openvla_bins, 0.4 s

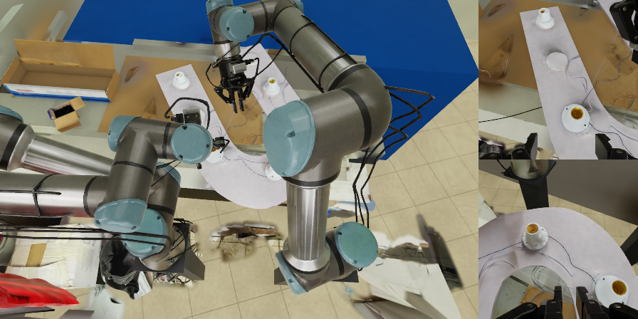R -3 -174 912, 16 81 56, -93 31 -18, 19. L -117 -42 809, -9 -4 100, 99 -14 9, 65. Camera 942, 2 -46 -89

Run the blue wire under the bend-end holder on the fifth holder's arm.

121 132 143 128 140 151 54 132 129 144 128 128 128 191
